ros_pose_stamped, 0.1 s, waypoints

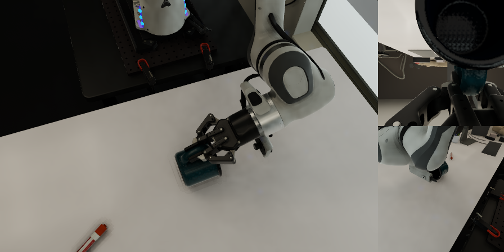R 519 -91 123, 0 -93 -37, 100 0 0, 23. Camera 832 -216 825, -47 18 -86, 35 94 0
pose: {position: {x: 0.5189, y: -0.0906, z: 0.1225}, orientation: {x: 0.587, y: 0.582, z: -0.397, w: 0.398}}
gripper: {position: 0.0234}

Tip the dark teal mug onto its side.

pose: {position: {x: 0.5177, y: -0.0927, z: 0.1241}, orientation: {x: 0.582, y: 0.583, z: -0.402, w: 0.400}}
gripper: {position: 0.0415}
